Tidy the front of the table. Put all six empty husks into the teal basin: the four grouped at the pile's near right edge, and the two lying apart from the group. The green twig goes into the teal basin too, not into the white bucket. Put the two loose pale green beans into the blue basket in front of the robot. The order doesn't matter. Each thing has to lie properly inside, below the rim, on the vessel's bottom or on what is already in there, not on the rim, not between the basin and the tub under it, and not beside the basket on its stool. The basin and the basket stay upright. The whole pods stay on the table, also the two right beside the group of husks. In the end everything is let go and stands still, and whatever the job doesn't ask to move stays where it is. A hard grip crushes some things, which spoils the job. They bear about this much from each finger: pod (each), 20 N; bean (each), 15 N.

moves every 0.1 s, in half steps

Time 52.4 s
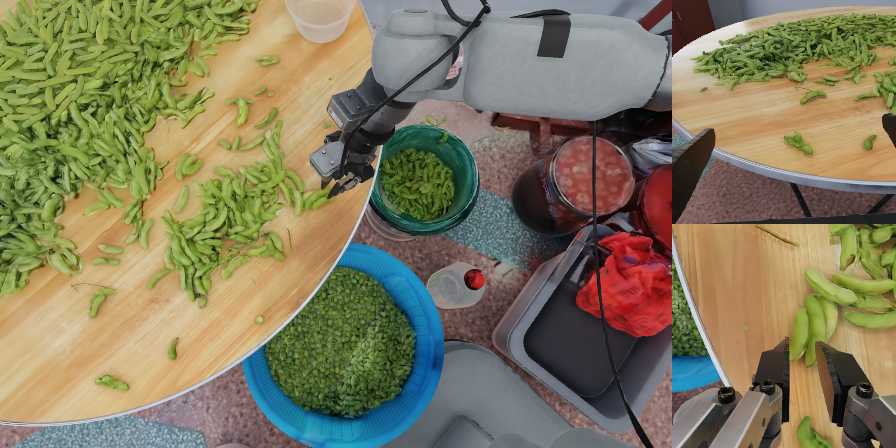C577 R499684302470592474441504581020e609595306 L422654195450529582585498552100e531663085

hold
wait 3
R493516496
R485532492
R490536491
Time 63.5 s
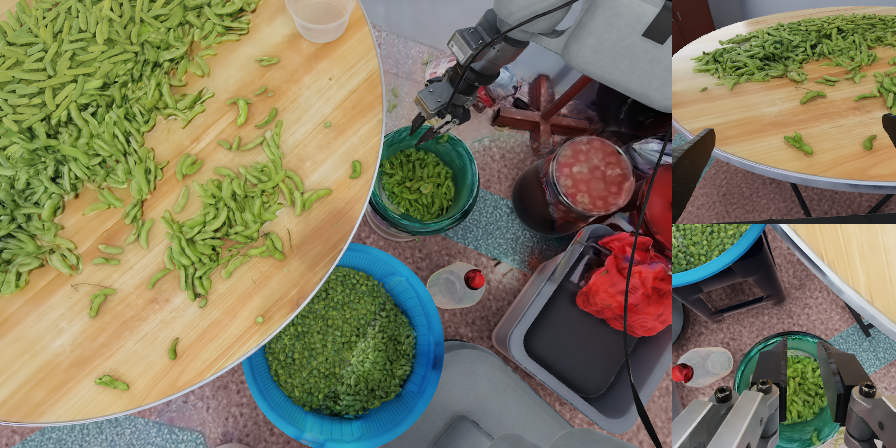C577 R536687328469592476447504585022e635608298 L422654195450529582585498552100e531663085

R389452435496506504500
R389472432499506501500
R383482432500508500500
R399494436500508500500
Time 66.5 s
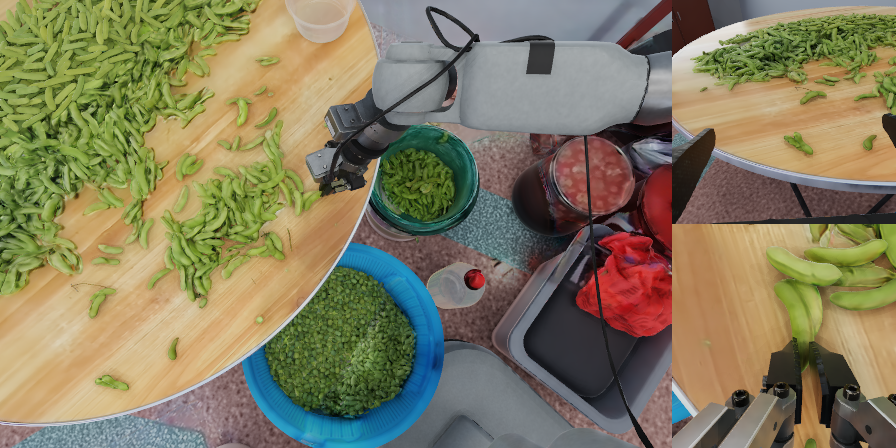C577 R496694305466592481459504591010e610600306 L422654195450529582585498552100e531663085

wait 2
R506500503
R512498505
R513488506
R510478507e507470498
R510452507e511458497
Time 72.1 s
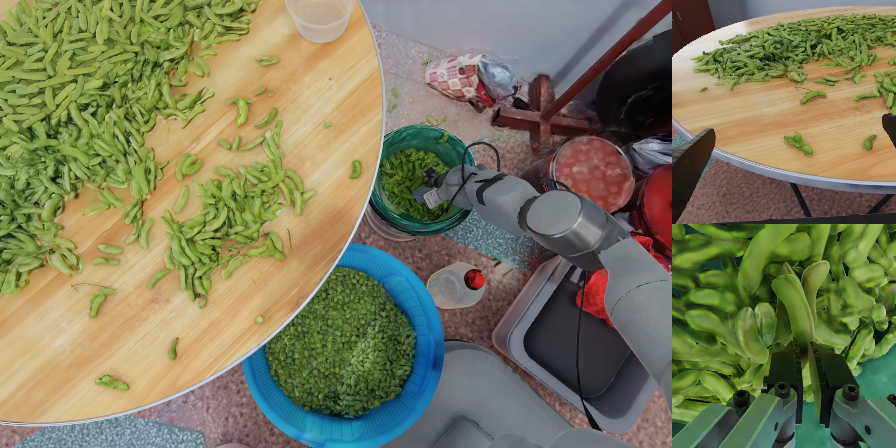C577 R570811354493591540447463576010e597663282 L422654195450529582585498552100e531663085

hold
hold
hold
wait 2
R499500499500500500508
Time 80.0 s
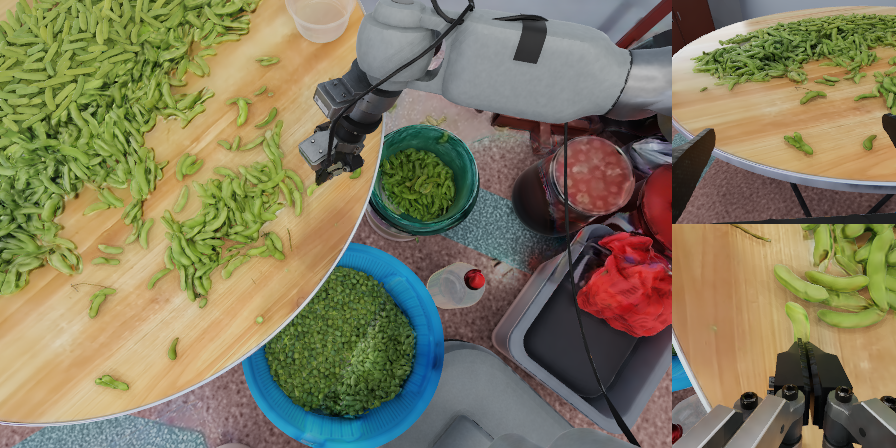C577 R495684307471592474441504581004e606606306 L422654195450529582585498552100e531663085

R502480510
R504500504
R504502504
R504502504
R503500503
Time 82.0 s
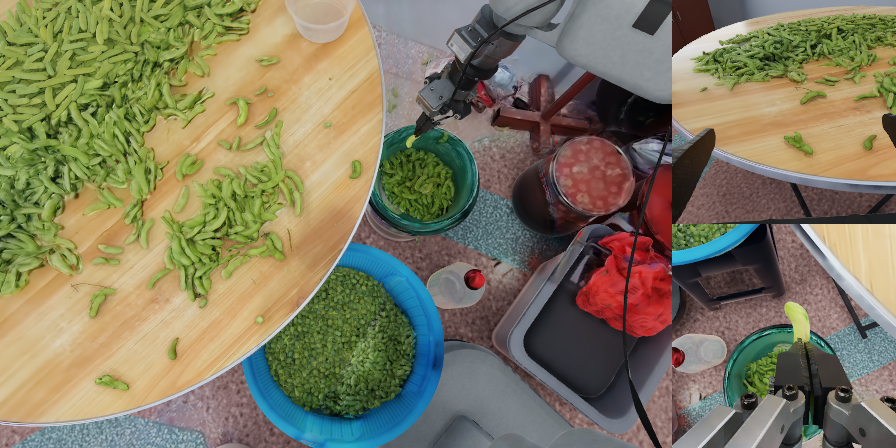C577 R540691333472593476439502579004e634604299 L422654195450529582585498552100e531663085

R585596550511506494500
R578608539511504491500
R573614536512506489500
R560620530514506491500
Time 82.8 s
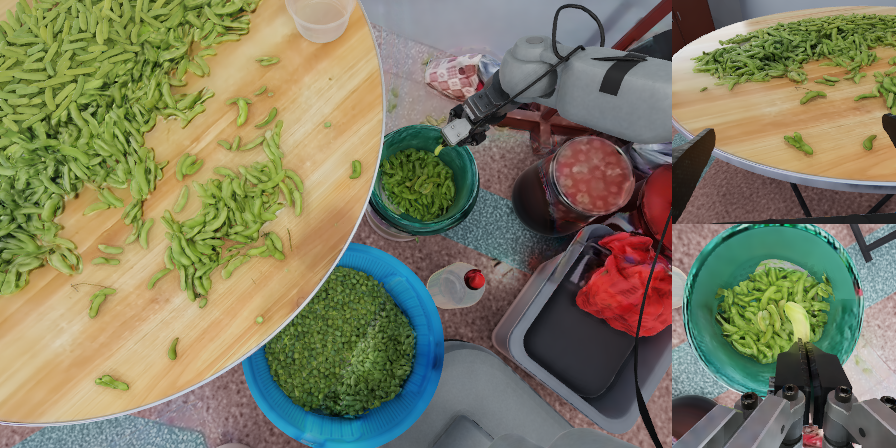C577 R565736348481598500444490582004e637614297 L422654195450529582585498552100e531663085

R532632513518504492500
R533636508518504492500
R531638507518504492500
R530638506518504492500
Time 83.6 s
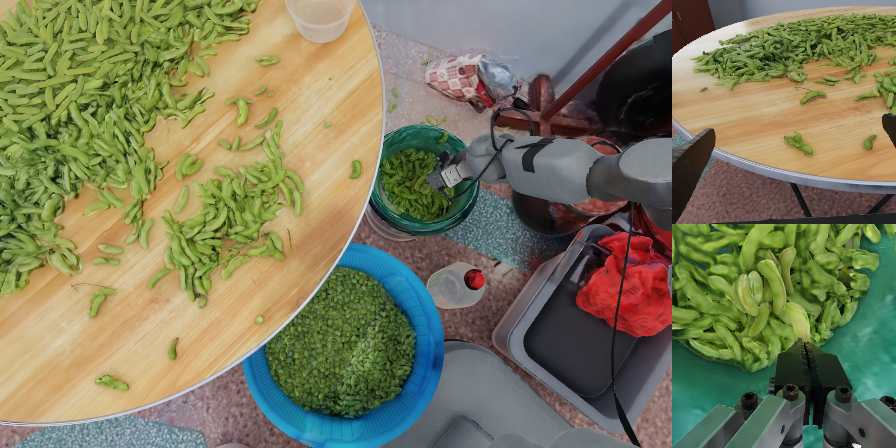C577 R573792353490595530447470579004e619644293 L422654195450529582585498552100e531663085

R517604505515502495500
R518578510514502496500
R522566506511504497500
R512544508508502497500
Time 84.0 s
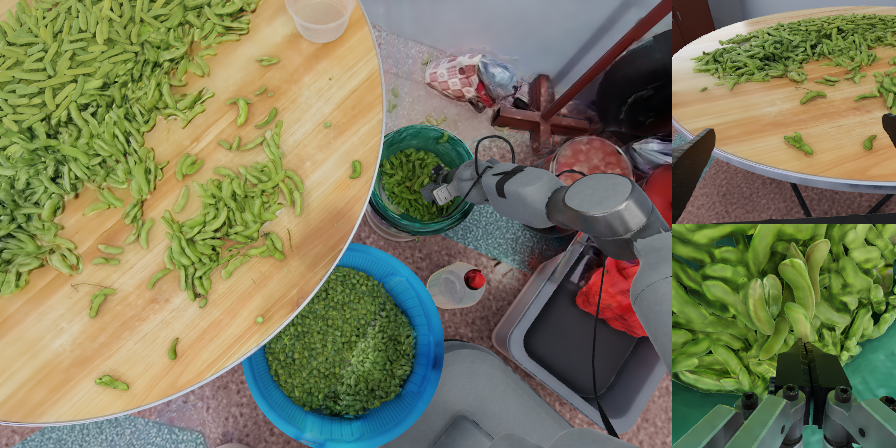C577 R574807353492592538446464576004e608658286 L422654195450529582585498552100e531663085

R512532505506502497500
R509512508
R507504504
hold
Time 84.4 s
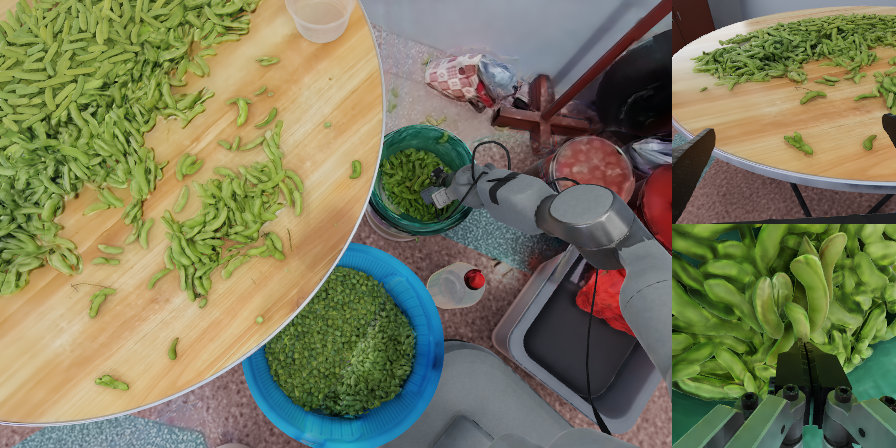C577 R575810354493592539446463576004e604662283 L422654195450529582585498552100e531663085

hold
hold
hold
hold
hold
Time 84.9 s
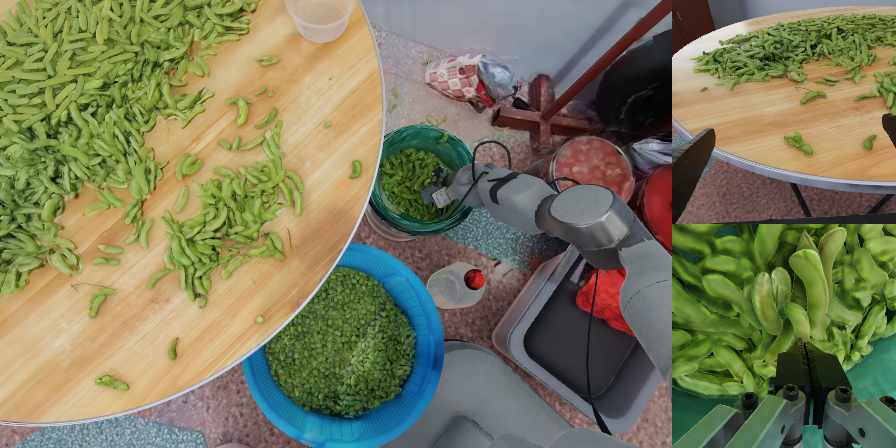C577 R575810354494592540446463576004e604662283 L422654195450529582585498552100e531663085

hold
hold
R499500499499500501517
R499500499500500500517
R501500499500500500512
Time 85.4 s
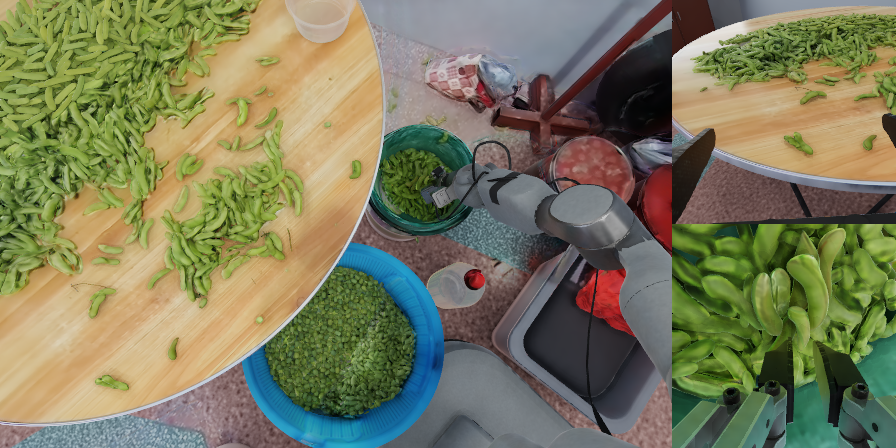C577 R575810354493592540447463576018e604662283 L422654195450529582585498552100e531663085

hold
hold
hold
hold
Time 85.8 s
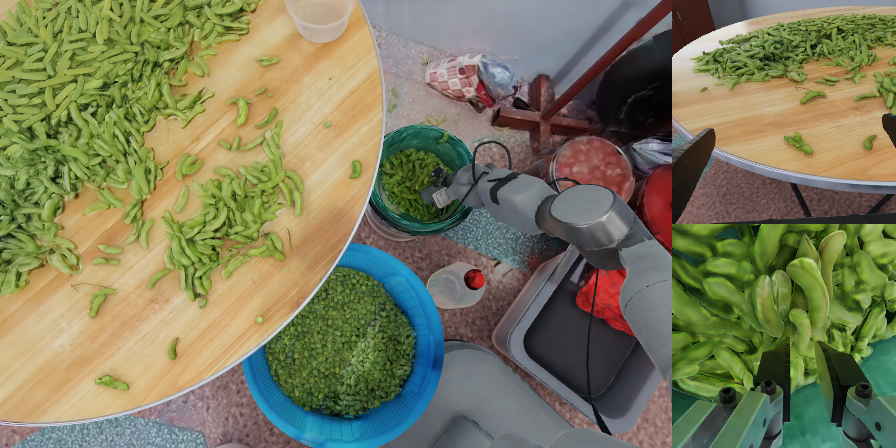C577 R575810354493592540447463576019e606661283 L422654195450529582585498552100e531663085

R500478500497500500500
R497456500493500502500
R493424505489500503500
R484408497485498505500
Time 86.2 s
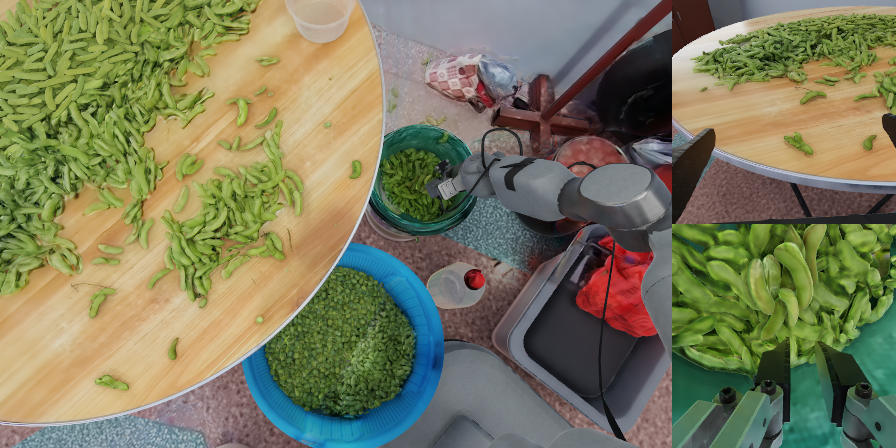C577 R577800354493594534447467578019e614651289 L422654195450529582585498552100e531663085

R478388494482496505500
R475380491479496505500
R473374494481496507500
R473374497482496508500e557432508
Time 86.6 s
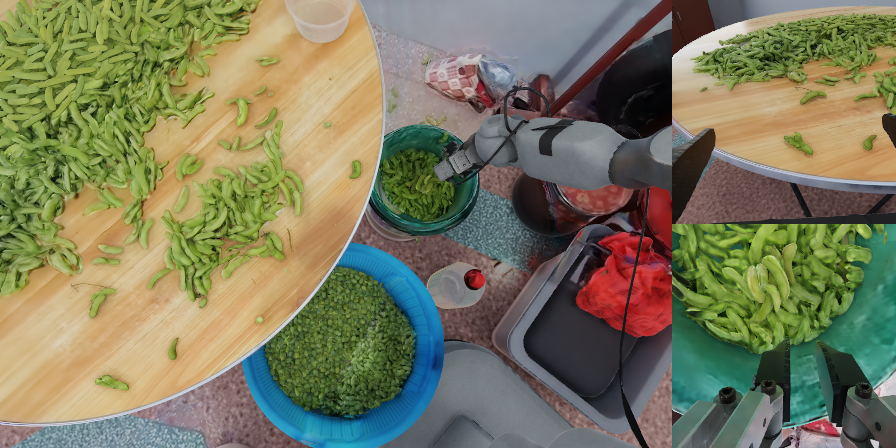C577 R575776353490598520447478582019e626634295 L422654195450529582585498552100e531663085

R470372497481496509500e552442502
R469372502482496508500
R468372503485496508500
R465372500483496509500
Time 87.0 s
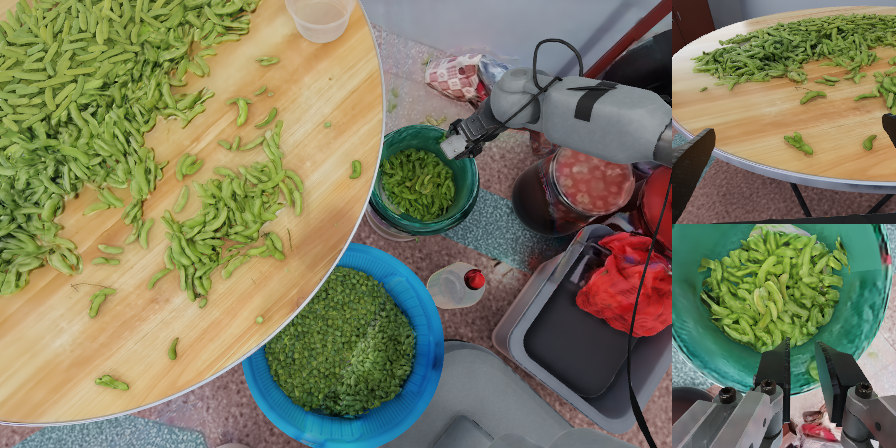C577 R571752351485599506445487583019e634623296 L422654195450529582585498552100e531663085

R465372500483498509500
R465374503485498508500
R459376501486498509500
R455376502485498511500e503490500
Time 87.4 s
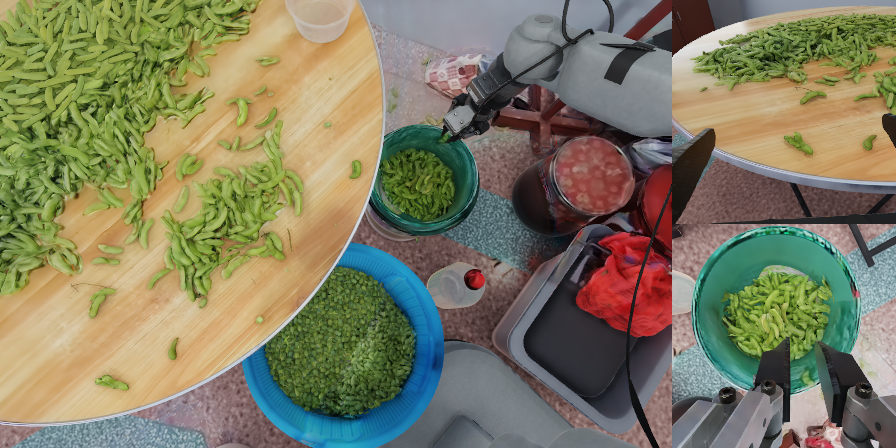C577 R565730350481598495445494583019e637617296 L422654195450529582585498552100e531663085

R450378501485500511500e494496503
R448380504488502511500
R438386497486502509500
R429388498488502511500
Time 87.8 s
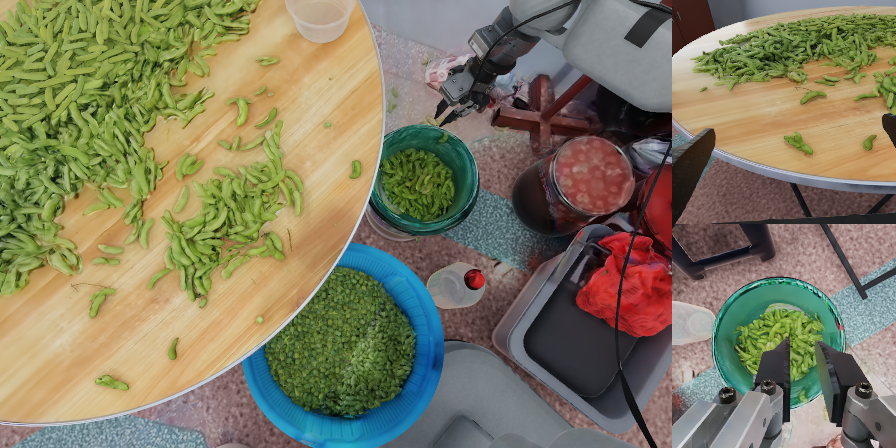C577 R553704348474595482445501584019e634615298 L422654195450529582585498552100e531663085

R418398496489506509500
R413406494490508508500
R399420489493510507500
R392432488495512506500
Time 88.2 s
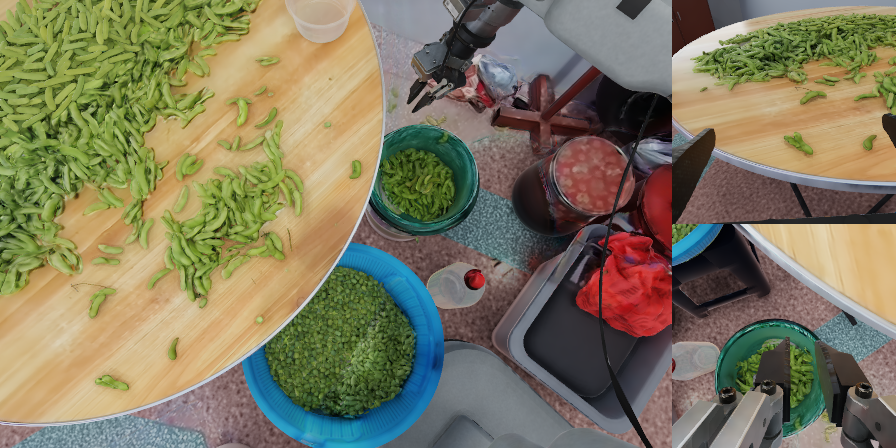C577 R538689346469593478450504587019e627614301 L422654195450529582585498552100e531663085

R385452485496514504500
R377468483497518503500
R392486486501518501500e447490514
R407496486501516501500e452488511
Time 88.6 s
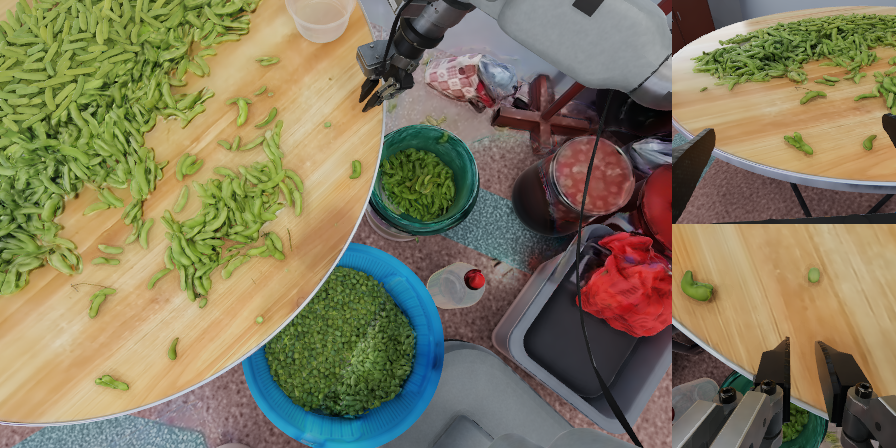C577 R512682343464591482463504593019e615613304 L422654195450529582585498552100e531663085

R434508489503512497500
R444510490500510497500
R460506494501508499500
R473506497501506499500
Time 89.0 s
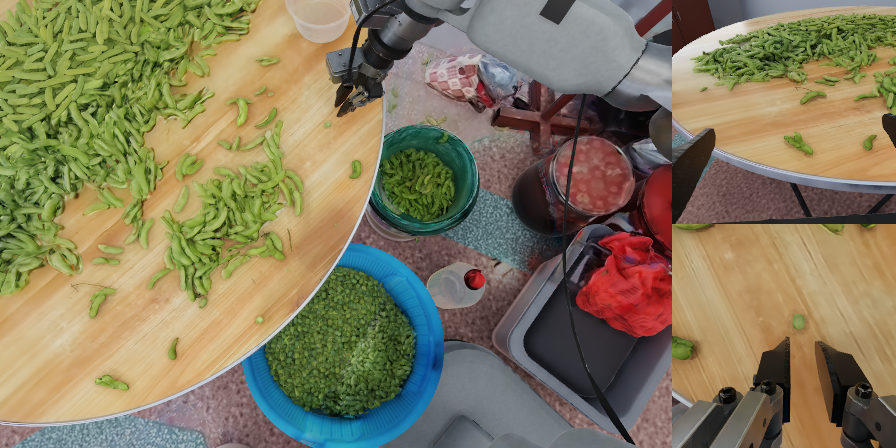C577 R503684341464592485470504595019e608613305 L422654195450529582585498552100e531663085

R487502496
R491500498e496488502
Re501488501
R503500506
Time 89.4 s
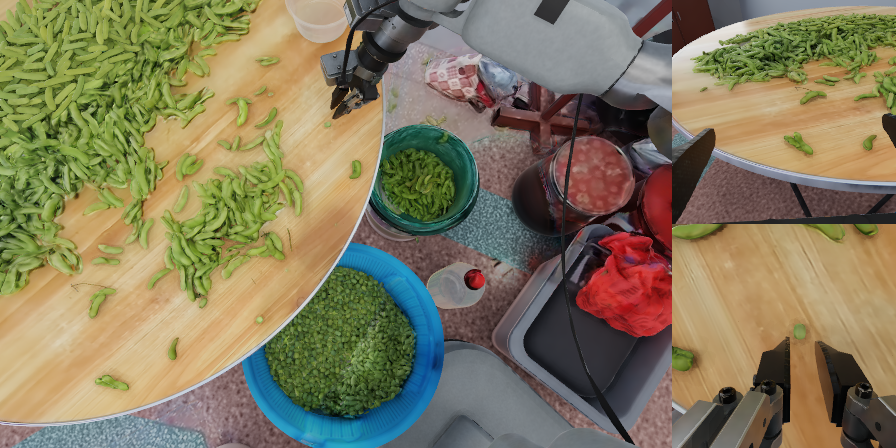C577 R501684340464592485470504595019e607612306 L422654195450529582585498552100e531663085

hold
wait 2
R493516499
R484530497
R484538491
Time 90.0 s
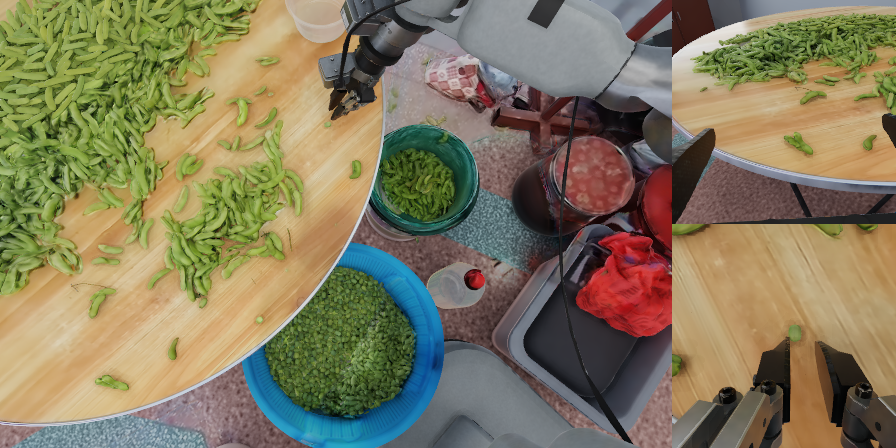C577 R500687341465592486471503595019e606613306 L422654195450529582585498552100e531663085

R487536491
R493528496
R494522495
R496516496e499492501
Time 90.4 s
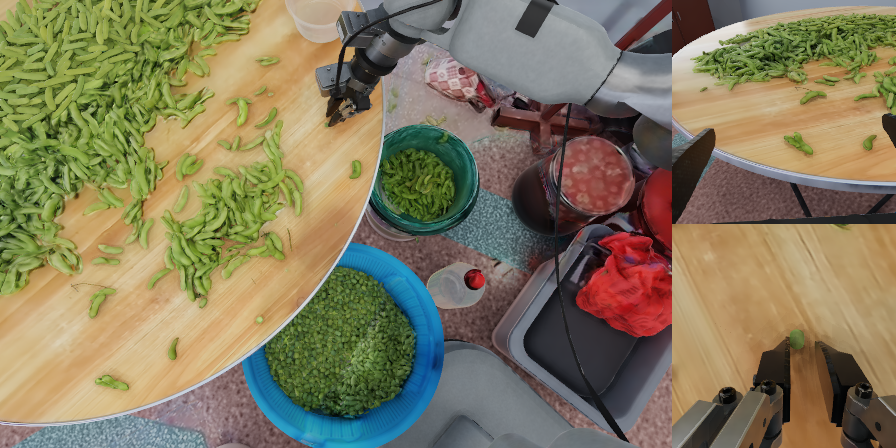C577 R499693340464592485471504595019e605615305 L422654195450529582585498552100e531663085

R497514494e499490501
R501508499500500500495
R499502499499500501495
R499500499500500500494
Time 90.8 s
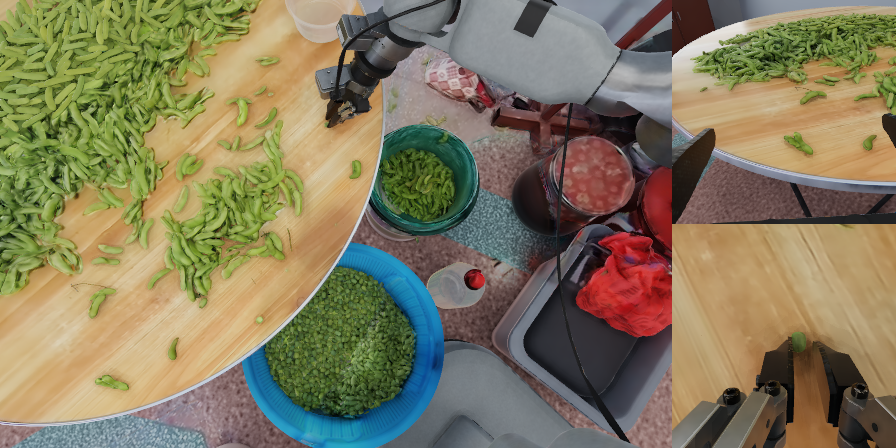C577 R498694340464592485470504595016e605614306 L422654195450529582585498552100e531663085

R498502496500500500494
R498502496500500500495
R498502496500500500495
hold
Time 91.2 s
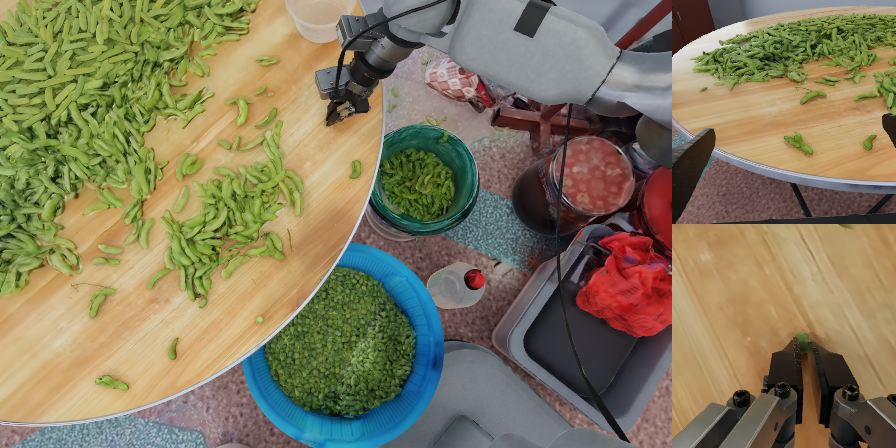C577 R498694340464592486471503596009e605614306 L422654195450529582585498552100e531663085

hold
hold
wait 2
R503488500
R506476500
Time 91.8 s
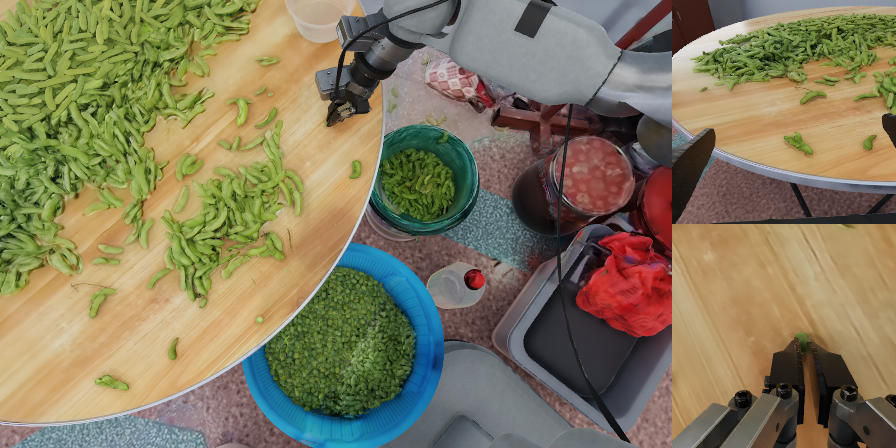C577 R499694340464592486471504596008e605614306 L422654195450529582585498552100e531663085

R510448504
R515426508
R508446510
R502480507
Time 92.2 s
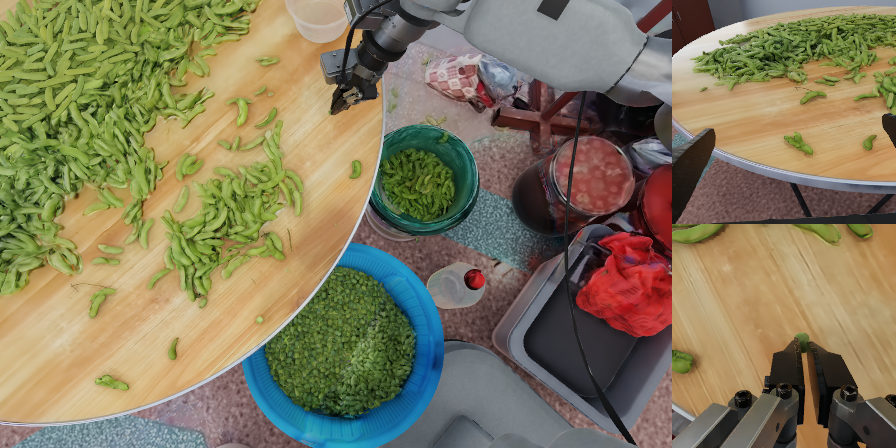C577 R501683340464592485471504596008e608610306 L422654195450529582585498552100e531663085

hold
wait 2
R505496477500498500500
R508494453499496501500
R510490423497494503500
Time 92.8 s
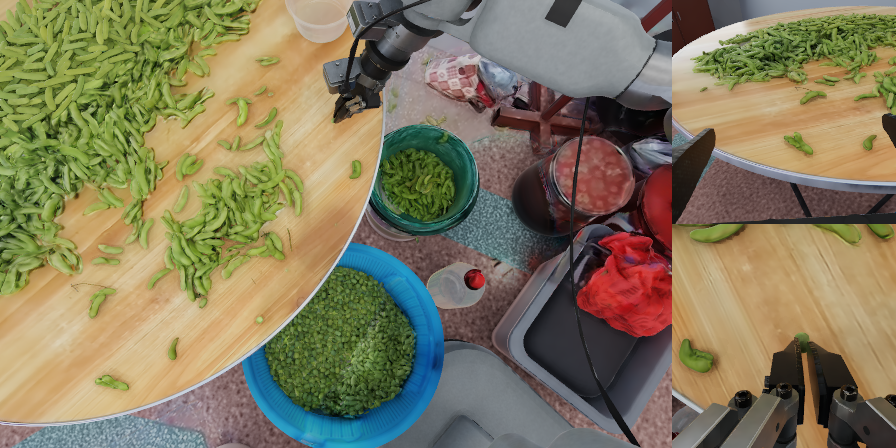C577 R502683335464592485470504595008e612609305 L422654195450529582585498552100e531663085

R512488403499492504500
R514488380499488504500
R516490366499488504500
R520496362499486501500e546424491
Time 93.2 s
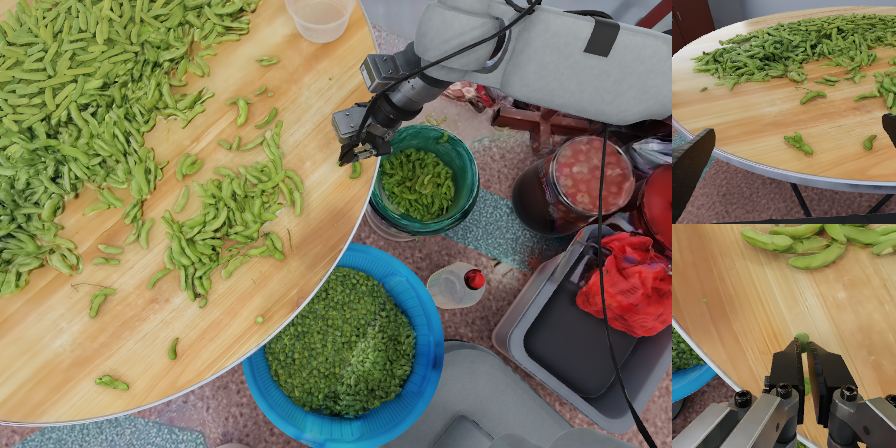C577 R505681312462591481464505593008e623605303 L422654195450529582585498552100e531663085

R526502364501486499500
R526508367503486500500
R526514364500486500500
R527524366500486500500
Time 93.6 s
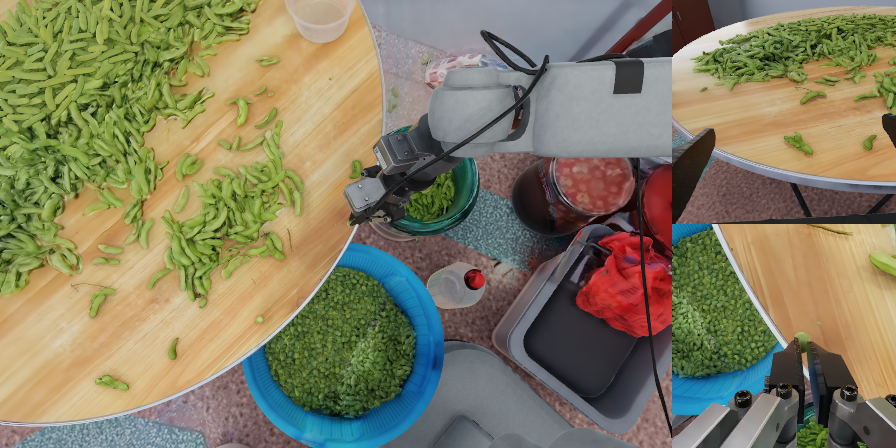C577 R509683289464591479458504590008e628596301 L422654195450529582585498552100e531663085

R525530369501484499500
R525546371500484497500
R522556377501484499500
R524578387500484497500
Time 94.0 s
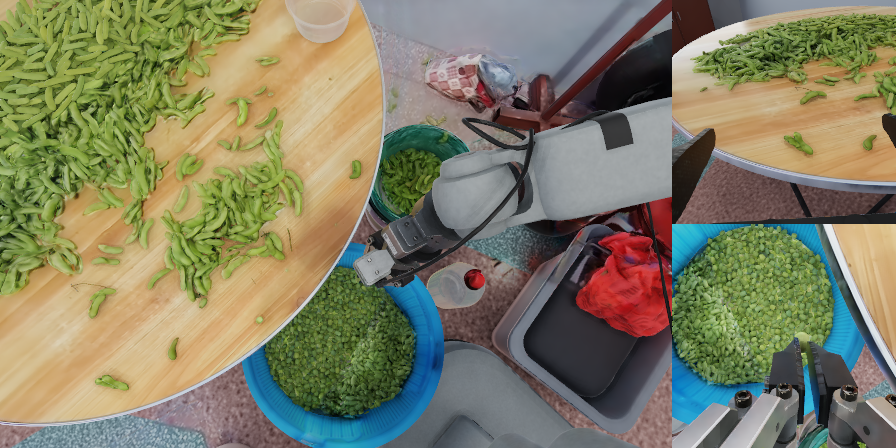C577 R514694263466591477448502585008e625596302 L422654195450529582585498552100e531663085

R523590394500484494500e440508519
R518606414500486494500e423512519
R519614428500488494500
R516626452501492493500
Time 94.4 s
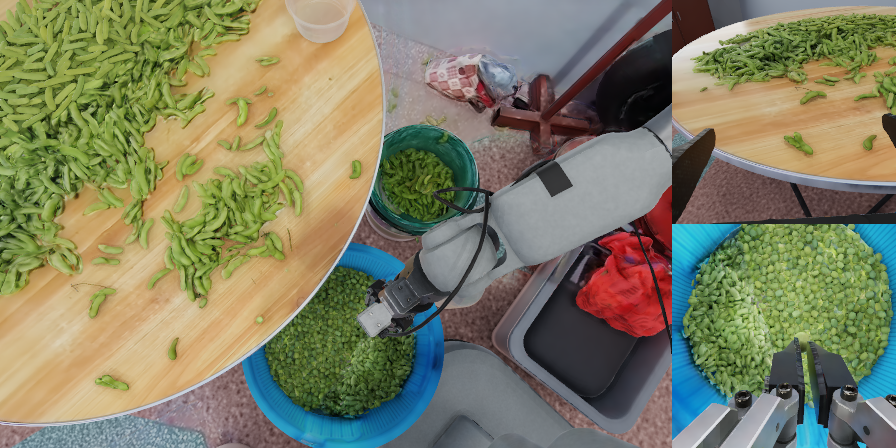C577 R517715246471592475440503580008e611601306 L422654195450529582585498552100e531663085

R511630464503492494500
R506634481501494496500
R505636488
R501622501503500497500
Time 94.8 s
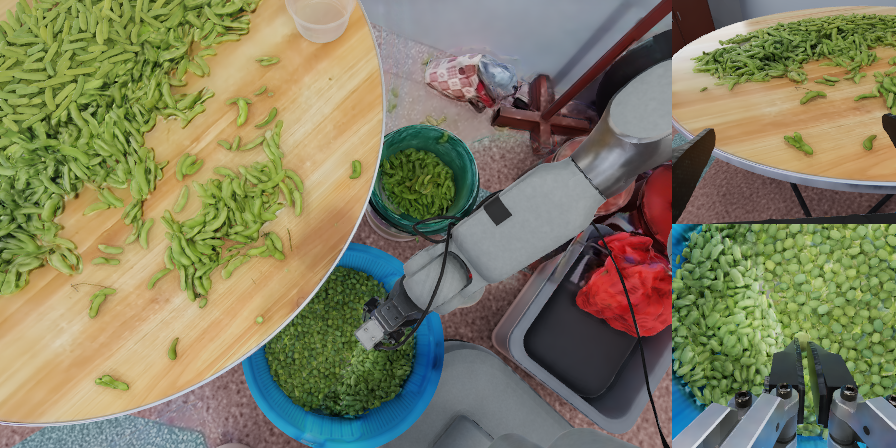C577 R517737242474593474437504578008e599612306 L422654195450529582585498552100e531663085

R503606503e449552491
R499582504e460538491
R500568508
R498546509
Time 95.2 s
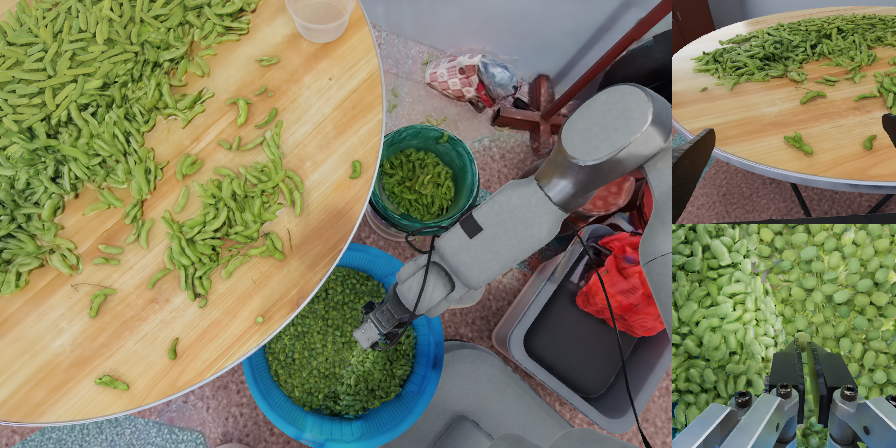C577 R518754241475593474437504578008e591621304 L422654195450529582585498552100e531663085

R498532509
R496516507
R496506504
R496502504
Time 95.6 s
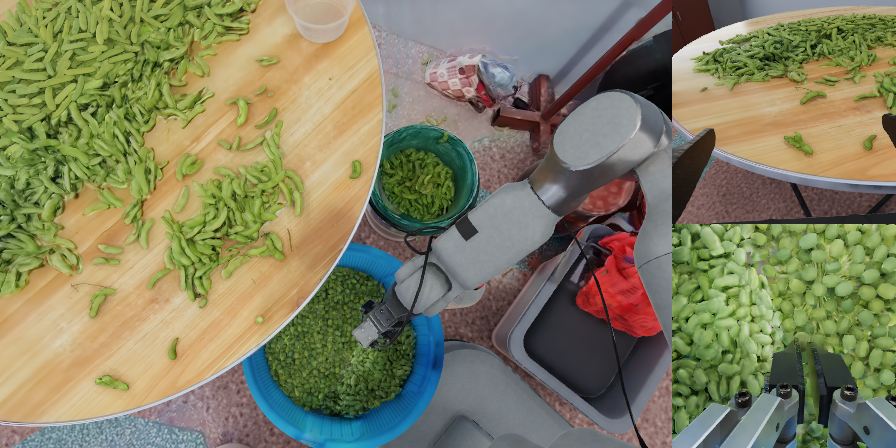C577 R518758242475593475438504578008e590623304 L422654195450529582585498552100e531663085

R497500503
R497500503
R496500504
R497500503
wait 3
R499500501500498500512
R499500501500498500512
R500500500500500500509
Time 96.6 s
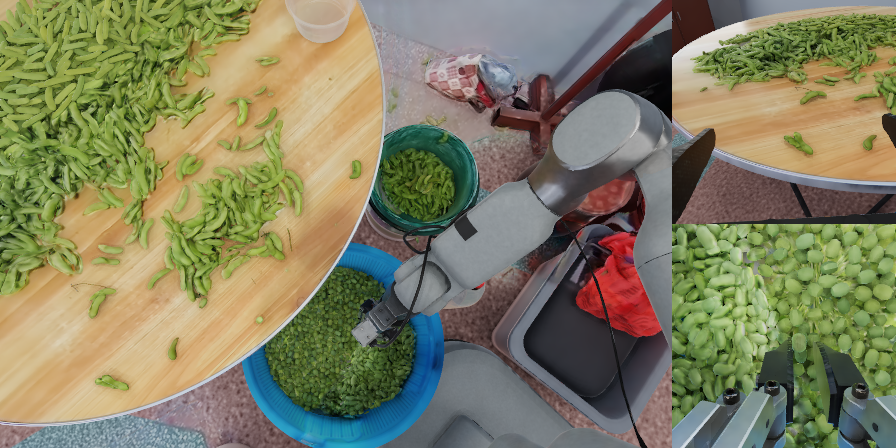C577 R517758242474593475437504578018e590623304 L422654195450529582585498552100e531663085

hold
hold
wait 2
R503478497
R503456497
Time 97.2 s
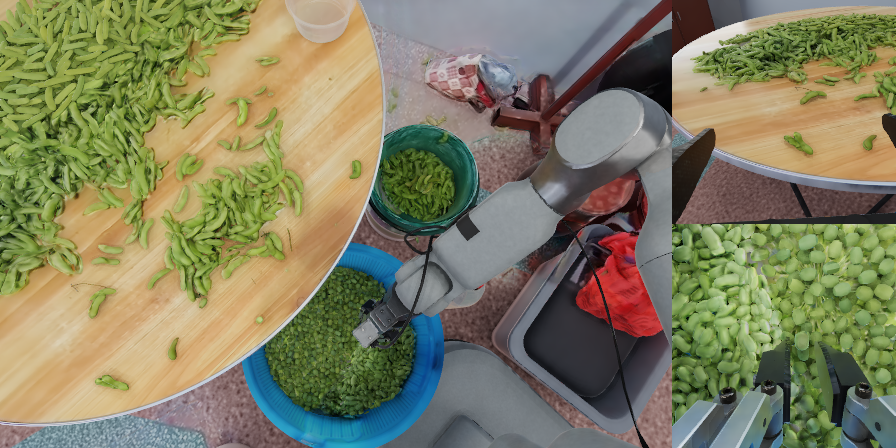C577 R518757242475593475437504578019e590623304 L422654195450529582585498552100e531663085

R496426499
R494408497
R487388496497498503500
R486380495
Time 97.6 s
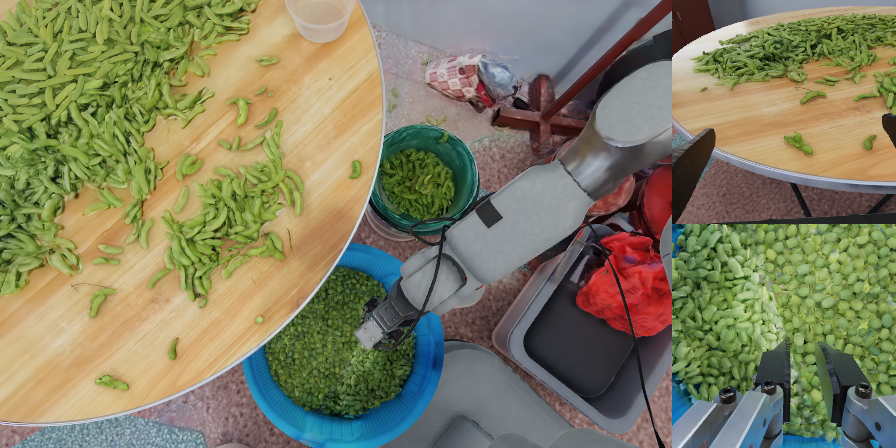C577 R518741242475593474437504577019e596613306 L422654195450529582585498552100e531663085

R479376500499498504500
R476374500497498506500
R468376503497498506500
R462378506497496506500e511424497
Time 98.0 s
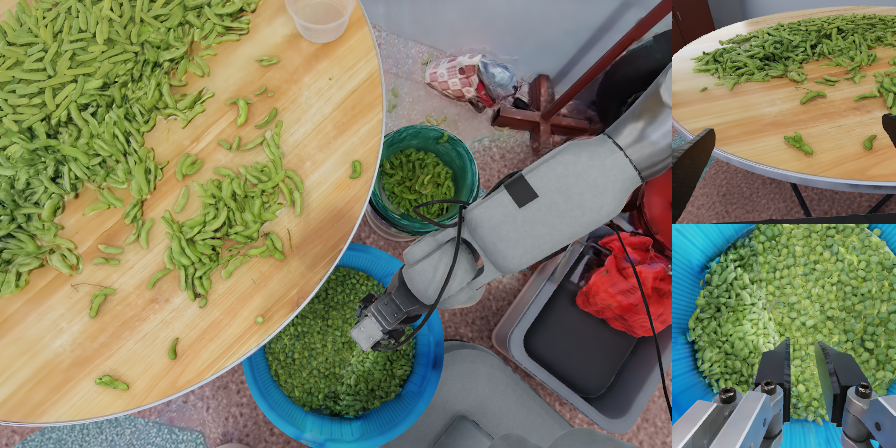C577 R514714242474592472436505576019e602599307 L422654195450529582585498552100e531663085

R451382510497496506500e497422494
R444388514497496506500
R430400518497496506500
R416406524500496506500
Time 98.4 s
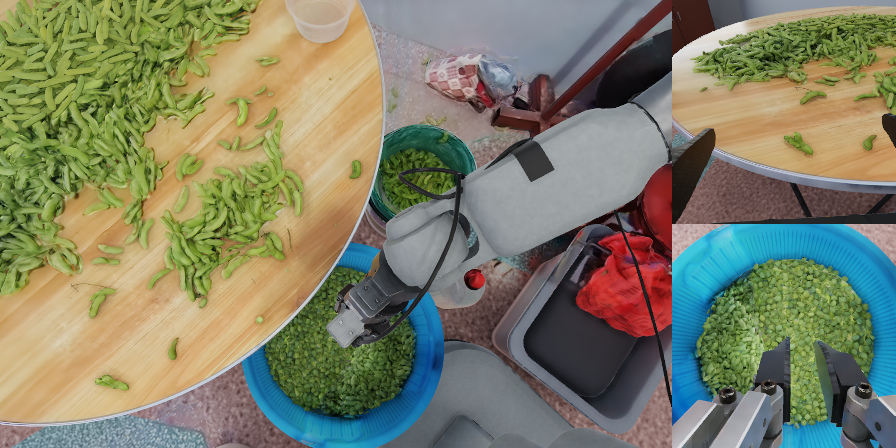C577 R505696243473591468433506574019e601588306 L422654195450529582585498552100e531663085

R401426526e427436485
R388440528503496503500e408436479
R398466532
R407480532504500498500
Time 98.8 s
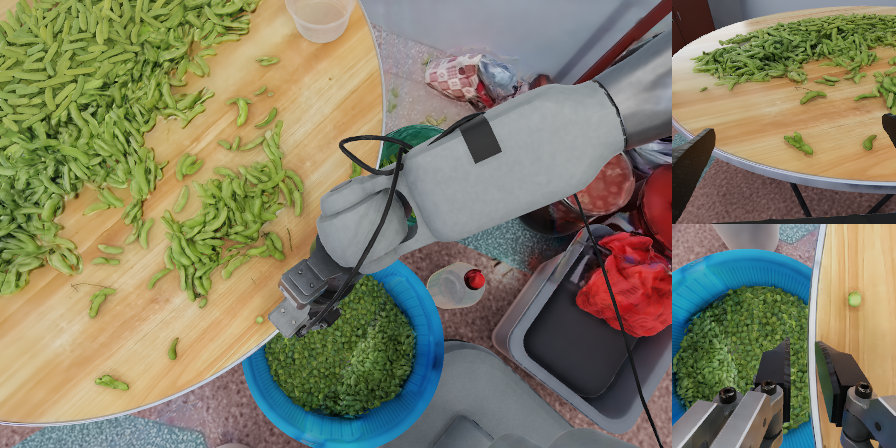C577 R484684248473591469430504572019e584577302 L422654195450529582585498552100e531663085

R426494522e424470474
R437498516504500498500e431468472
R460504520
R471502511
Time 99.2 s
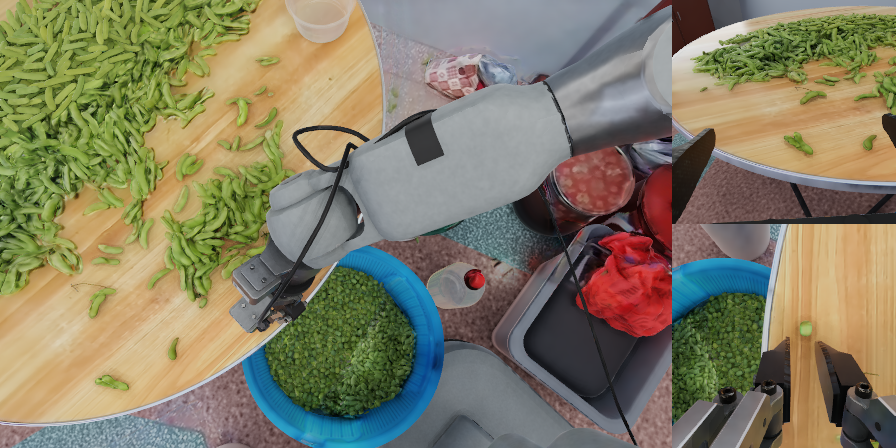C577 R473684250474592471430503571019e572573298 L422654195450529582585498552100e531663085

R485502508e480482487
R494500500e487480488
R497498506
R497498506
